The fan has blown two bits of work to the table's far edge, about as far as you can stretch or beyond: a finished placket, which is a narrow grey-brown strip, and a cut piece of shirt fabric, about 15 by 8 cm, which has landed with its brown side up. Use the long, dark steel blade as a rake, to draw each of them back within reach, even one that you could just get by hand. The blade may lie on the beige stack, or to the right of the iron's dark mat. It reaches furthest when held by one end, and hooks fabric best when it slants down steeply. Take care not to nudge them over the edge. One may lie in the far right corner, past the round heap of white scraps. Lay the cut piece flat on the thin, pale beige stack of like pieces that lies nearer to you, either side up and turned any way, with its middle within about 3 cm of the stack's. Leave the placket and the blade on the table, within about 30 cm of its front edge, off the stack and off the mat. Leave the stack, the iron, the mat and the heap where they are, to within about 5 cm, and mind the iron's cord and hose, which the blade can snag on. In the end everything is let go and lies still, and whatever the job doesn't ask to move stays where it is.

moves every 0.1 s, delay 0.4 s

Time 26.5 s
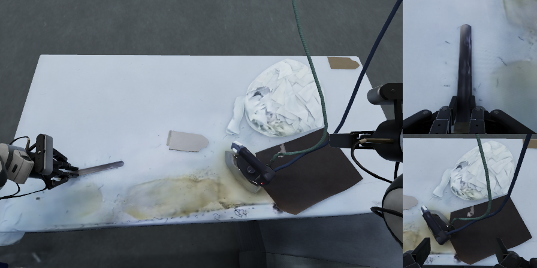C562 R593624316497589546600500507089e591573166 L408717322554583514527499404026e372575234

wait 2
R492502499499497500465 L500492500
R485504499499495501465 L500484500
R469508497497489501467 L499469500
R456511496496484502477 L497454499
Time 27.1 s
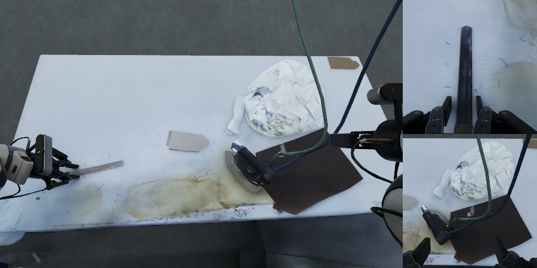C562 R593624316497589546600500507089e591573166 L408718323556582515527499404038e371577233

R439516493495479503486 L492438493499496503516
R428518491493475503495 L488427486497494505516
R420521490492472503500 L486421478495492507513e563442450
R416522490492470503500 L484421471493491509500e570444446
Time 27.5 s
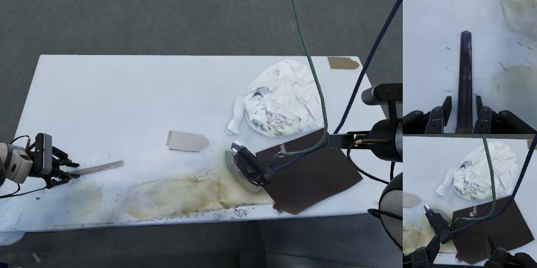C562 R588625316493589545599501513059e595572167 L410712324558580515526500403038e372574229

R414522491492469504500 L485424468492489509500
R413520494492469504500 L486427468492488509500
R414519496492469504500 L488430471492487507500
R414519497492469503500 L490430475493487506500
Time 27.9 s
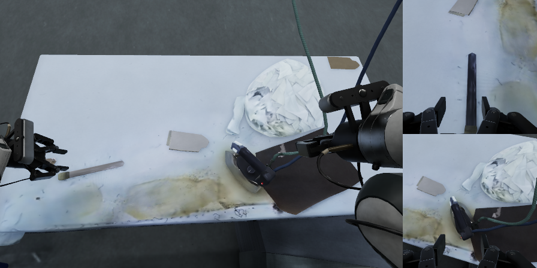C562 R569630314482591538594504535054e603569172 L407691324557580520529503404055e380566217

R415521500492469504500 L492436479495489505500
R415523502492469504500 L493439482496490504500
R416527505494470506500 L495449486497491503500
R416531508495471506500 L496458489498492502500
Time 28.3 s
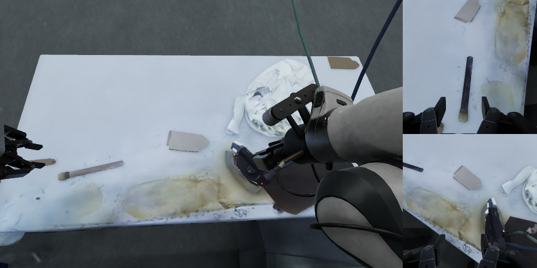C562 R541637310468592522576511564054e611560188 L402665316547586521539501408055e397556198

R419537512497473508500 L498474492498494501500
R420541514499473508500 L500486494497496501500
R424546519501475510500 L501495496497497501500
R426550522502476511500 L502498497496498501500
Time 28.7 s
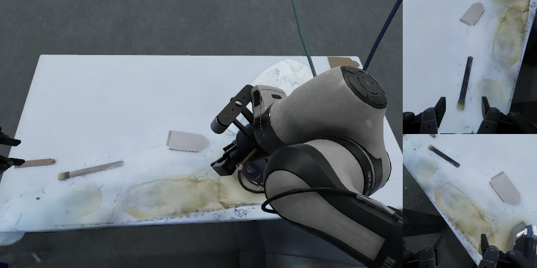C562 R519643309460592507555518581054e609551208 L400651312543587523544501410055e404557187

R430555527504478513500 L502499498496498501500
R433559531506480514500 L501499498496498501500
R436563535509482515500 L501498499497498501500
R439566536510483516500 L500499500
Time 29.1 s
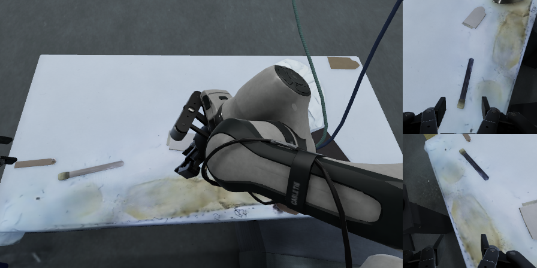C562 R494656310450586491526525593054e591546231 L399646311543587524546502411055e405559183

R441567535509483518500
R441568536509484519500
R443567536509484520500
R444566537509485520500
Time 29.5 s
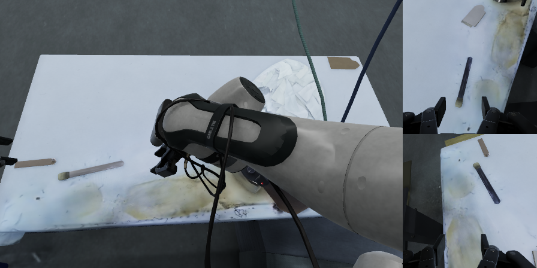C562 R477672317439578486505521598054e567550246 L399646311542588522548500412055e405559183

R448560533508487519500
R452553530507489518500
R460541525505491515500
R466531521504493512500
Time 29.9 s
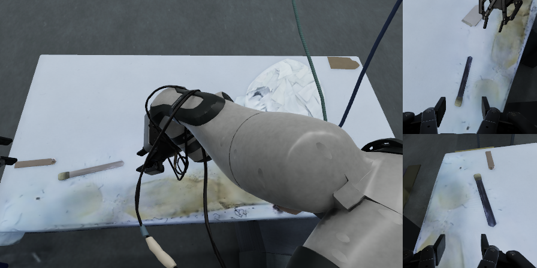C562 R462692324428567482486512598054e547564259 L399646310541588522548499412055e405559183

R476517516503496509500
R483506511502498506500
R488498506501499505500
R492494504501500504500
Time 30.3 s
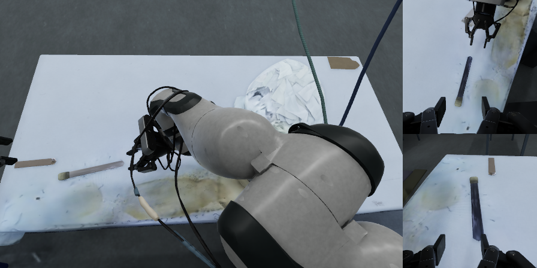C562 R452707331422558477475504597054e537578271 L400646311541588522548499412055e405559183

R494494502500500504500
R495495502500500503500
R497497501
R498498501
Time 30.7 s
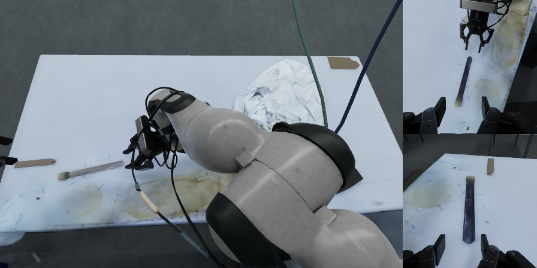C562 R449710333421557477473502596054e535584274 L400646311541588522548499412055e405559183

hold
hold
hold
hold
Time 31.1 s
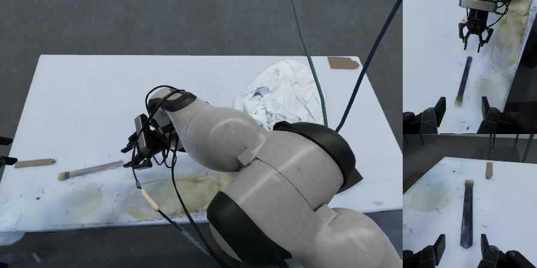C562 R448708333420555477473501596054e535584275 L399646311541588522548499412055e405558183

R498503499
R496505499
R495506499
R494507499
R494508500
R495507500
R494507500
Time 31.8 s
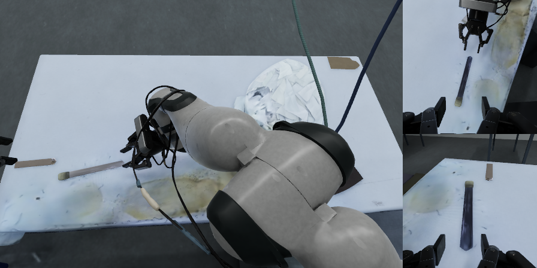C562 R447709333419554476472501596054e535585275 L399646311542588522548499412054e405558183

R494507500
R494507501
R494508501
R493509501
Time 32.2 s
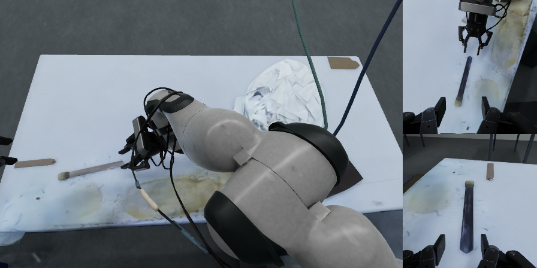C562 R445710332419554476472501596054e534586276 L399646311542588522548499412054e405558183

R494508501
R494509501
R494510501
R495509502502502498500
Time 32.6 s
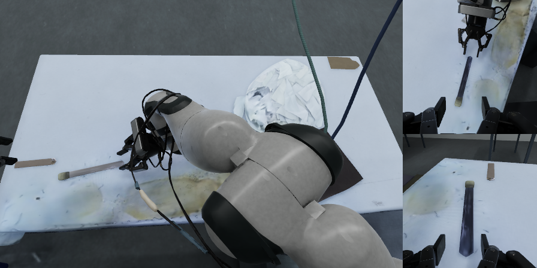C562 R443712332419553475472501596054e533588276 L399646311542588522548499412054e405558183

R496510502502502498500
R497510502502501498500
R498511502
R499511502
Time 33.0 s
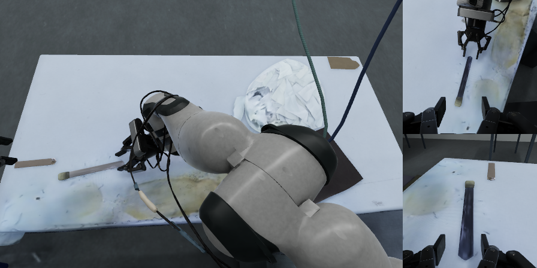C562 R442713332419553475472502596054e532589276 L399646311542588522548499412054e405558183

R499512502
R500512502
R500511503
R500500500500500500500
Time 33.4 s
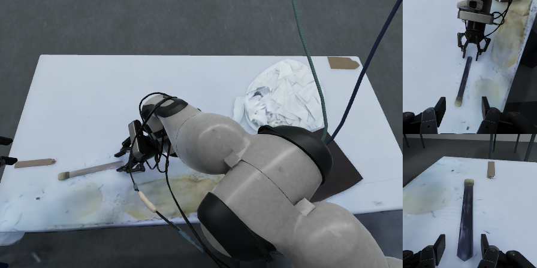C562 R441715331419553476472501596054e532591277 L399646311542588522548499412054e405558183

R500500500
hold
hold
R501500500500500500460
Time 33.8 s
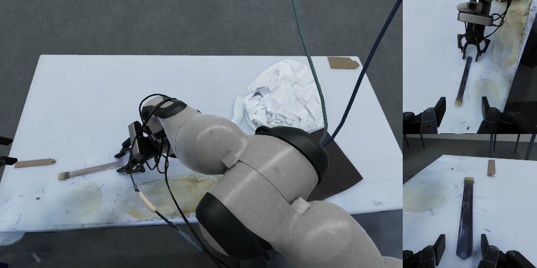C562 R441717331418552476472501596054e531592277 L399646311542588522548499412054e405558183

R501500500500500500460
R501500500500500500460
R501501499500500499460
R501502498500500499467
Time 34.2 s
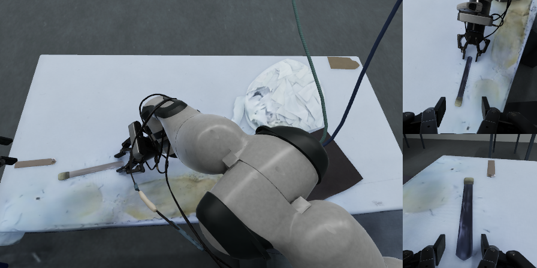C562 R440716331418552476472501596053e532592277 L399646311542588522548499412054e405558183

R501502498500500499477
R501502498500500499478
R502502498500500499478
R502502498
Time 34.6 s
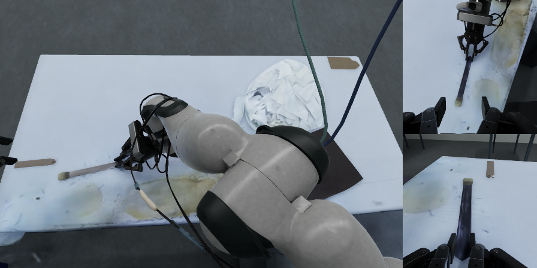C562 R440716332418552476472501596022e532592277 L399646311542588522548499412054e405558183

R502502498
R502502499
R502502499
R502502499
R502502499
R502502499
R502502499
R502502499
R502502499
R502502499
R502502499
R502493499
R502485499
R504468498
R506452498501500498490
R521437493503504496490
R537427489505508493490
R555425481506511491490
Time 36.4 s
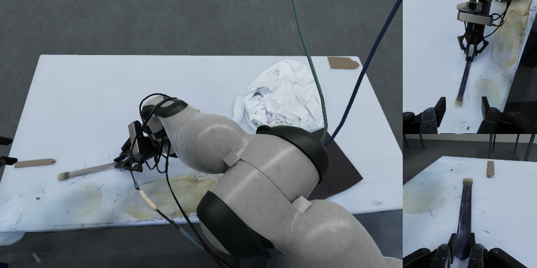C562 R441716332418552476472501596022e533590276 L399646311542588522548499412054e405558183

R569424475507513489490
R576425471507514489490
R579426469507514489490
R578427468507514490490
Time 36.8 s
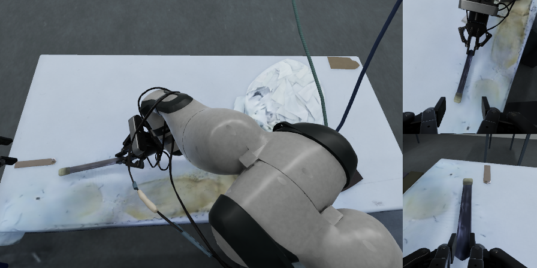C562 R447702332421559484478497597022e539577270 L399646311542588522548499412054e405558183

R577428468507514491490
R576428469507514491490
R574429469507514492490
R572429469507514493490
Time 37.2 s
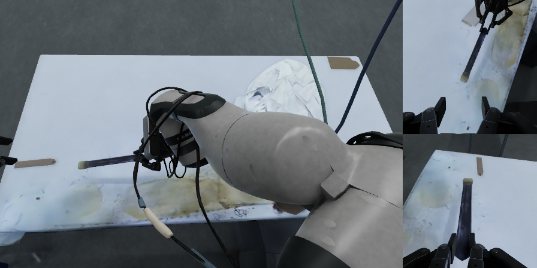C562 R468686327429570501491489599022e554558255 L399646311542588522548499412054e405558183

R571430468507514493490
R571431469507515494490
R575432471508516493490e575524370
R582434473508518492490e554543351
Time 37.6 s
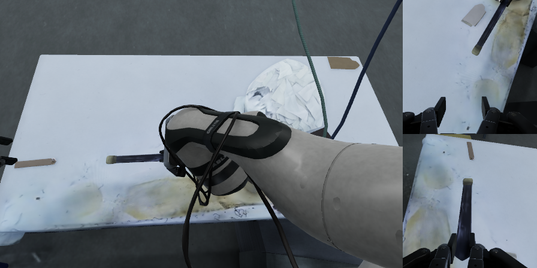C562 R490669321441579517502480598022e576547236 L399646311541588522548499412054e405558183

R586438473507520490490
R590442474505523489490
R591445476503526488490
R591450477500530487490
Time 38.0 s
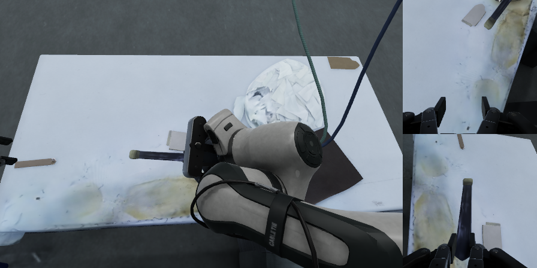C562 R507652314452582530511472595022e595549210 L399646311541588522548499412054e405558183

R590453478498533487490
R585460480495535488490
R579464483492536489490
R570470486489536491490
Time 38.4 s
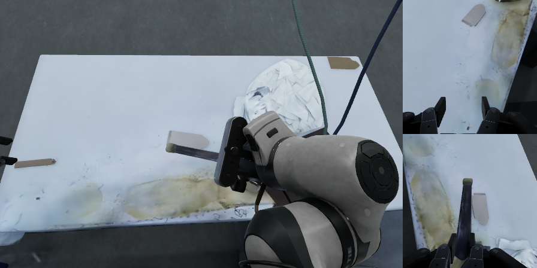C562 R528639309468586539524468592022e598563178 L399646311541588522548499412054e405558183

R564474488487536491490
R559477490486536492490
R557478491485536492490
R558480494485537494490
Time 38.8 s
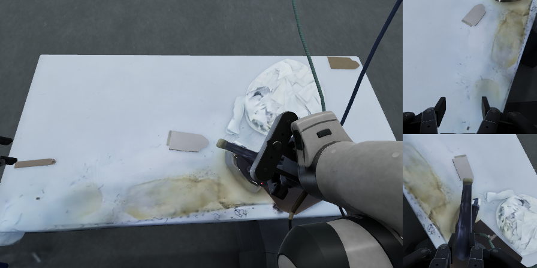C562 R553631303493591541548467582022e588580160 L399646311541588522548499412054e405558183

R560481496485537495490
R565482501487538496490
R570483504488538497490
R576486508491539498490e476455559
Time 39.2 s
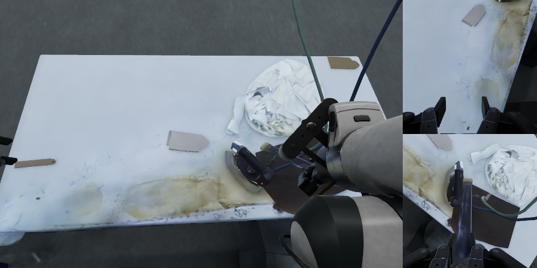C562 R572627300514595529570470565022e573580162 L399646311541588522548499412054e405558183

R580487511494539500490e485454564
R582490515497538502490
R584491520500536503490
R585495527503533503490
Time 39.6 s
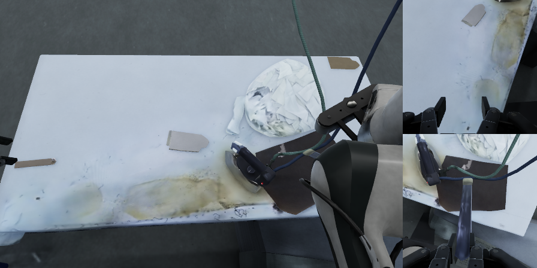C562 R596625299528596510589471536022e560570175 L399646311542588522548499412054e405558183

R585498531505531503490
R582503538506527504490
R580507544507524505490
R576512552509518507490
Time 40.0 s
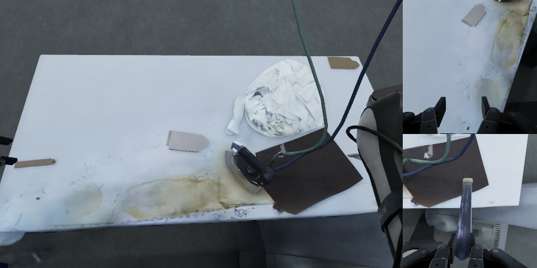C562 R621625302529596499596471504022e557560192 L399646311542588522548499412054e405558183

R573517557510514508490
R567522563511508508490
R562526568512503509490
R554530573513498510490
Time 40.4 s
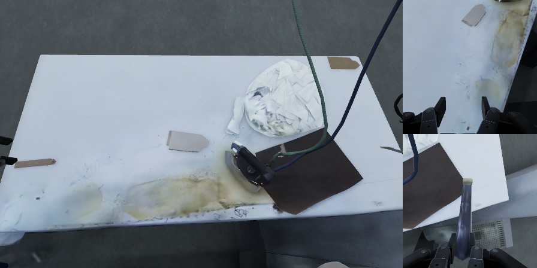C562 R643628312526597501595475480022e564551209 L399646311542588522548499412054e405558183

R549532576514495511490
R545532579514493510490
R542533581514492509490
R537533584514491508490
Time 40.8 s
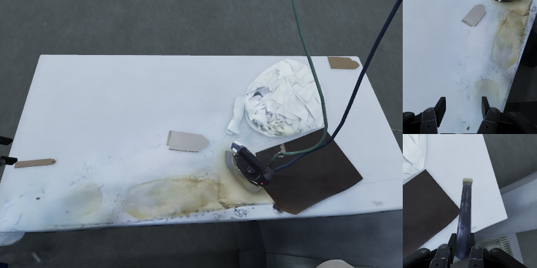C562 R659636327522597510595481475022e578546224 L399646311542588522548499412054e405558183

R533533587514491507490
R529532589514492506490
R526532591513492505490
R521531593513493503490
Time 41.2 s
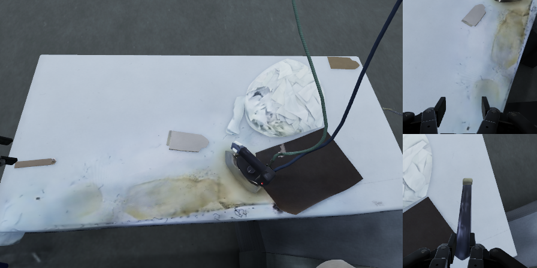C562 R672648350512596527598493482022e596548242 L399646311542588522548499412054e405558183

R518531595513493503490
R515531596513494502490e537552561
R514531596513494502490e534558560
R514532596512495501490
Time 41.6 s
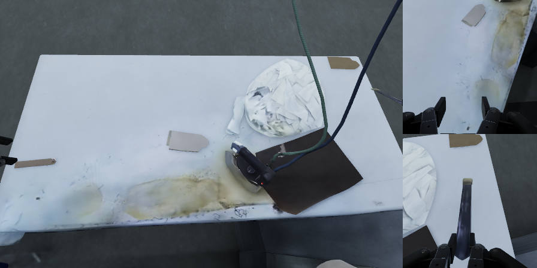C562 R678659373506592539600498490022e610555258 L399646311542588522548499412054e405558183

R515532596512495501490
R514535594510496501490
R514538592509497501490
R513538583507498501490
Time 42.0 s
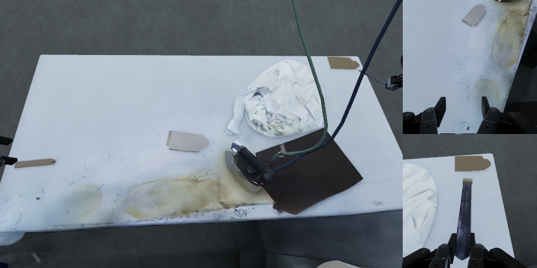C562 R679668395502587549600499496022e619567271 L399646311542588522548499412054e405558183

R512538574505499501490
R512532559
R512525548
R512514533
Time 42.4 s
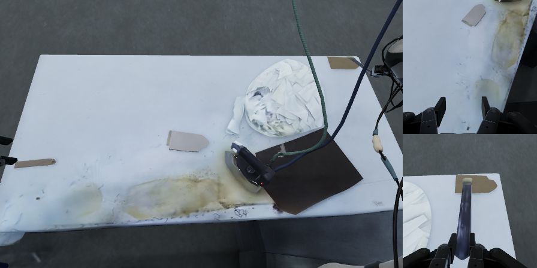C562 R680680421500582557600500501022e625588286 L399646311542588522548499412054e405558183

R510505521
R509499512
R507497506
R506497503
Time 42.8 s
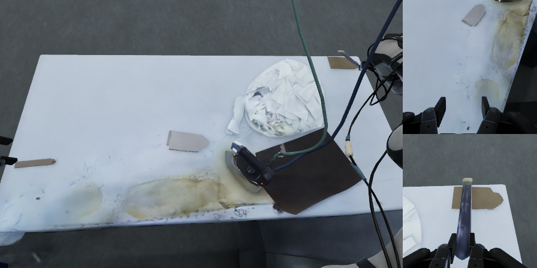C562 R681690435498581559600501503022e626607295 L399646311542588522548499412054e405558183

R505498501497501499490
R504498501
R503497502
R501497502
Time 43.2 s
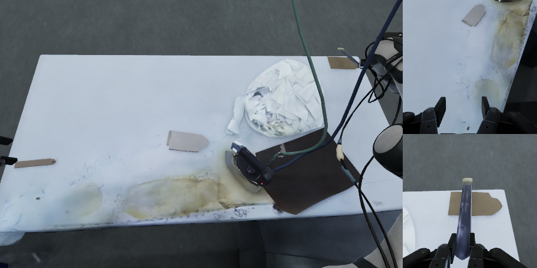C562 R682690437498580560600500502022e626614297 L399646311542588522548499412054e405558183

R501498501
hold
hold
hold
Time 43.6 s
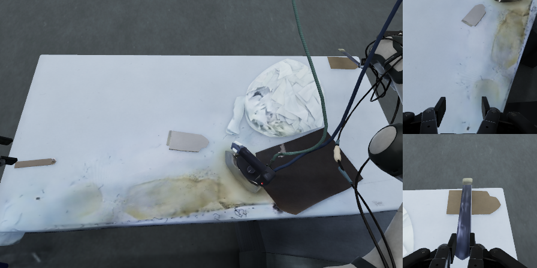C562 R683690438499581558600500502022e626616298 L399646311542588522548499412054e405558183

hold
hold
R503505498500501501490
R505511497499502502490
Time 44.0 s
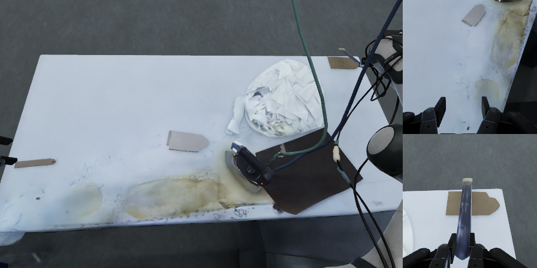C562 R683689438500581558600499501022e625617298 L399646311542588522548499412054e405558183

R506515497499503502490
R507517499499503502490
R505516500
R503515502
R502515502
R501516502
R501510497500500499490
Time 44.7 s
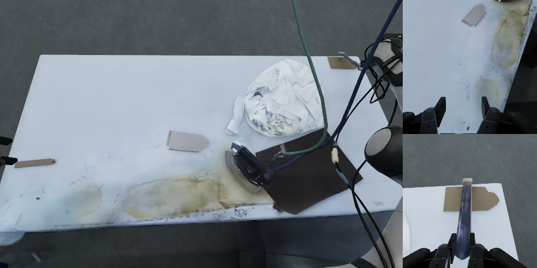C562 R684694437500582557600501499022e626620298 L399646311542588522548499412054e405558183

R500506492498500499490
R500502486497500499490
R500500480495500499490
R500499475494500500490
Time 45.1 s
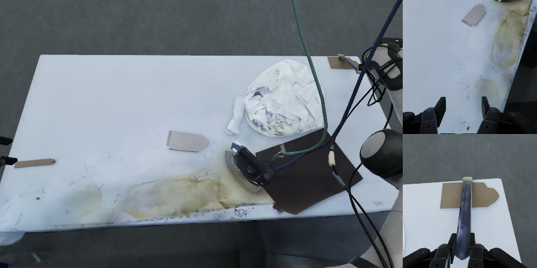C562 R685698436500582557600502498022e626623298 L399646311542588522548499412054e405558183

R500497471493500500490
R500496468492500500490
R499495466492500500490
R497495464491500500490
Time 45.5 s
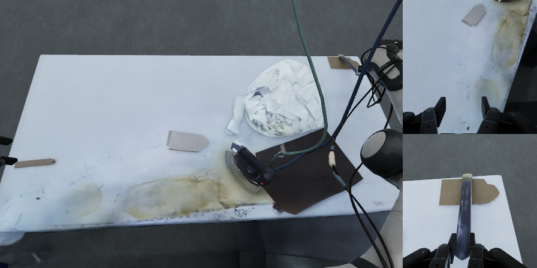C562 R685699434500584555600501498022e626621298 L399646311542588522548499412054e405558183

R496496463491500501490
R495496462491500501490
R494496461491499501490
R494496460491499501490
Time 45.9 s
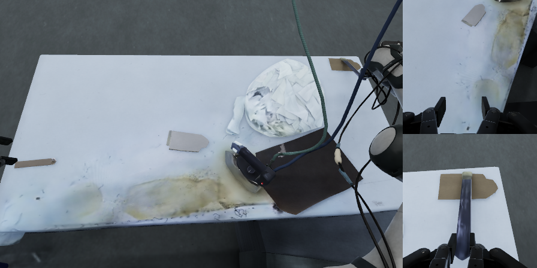C562 R686698429501586550600500498022e627614297 L399646311542588522548499412054e405558183

R493496459491499502490
R493496459491500502490
R493496459491500502490
R492497458491500501490
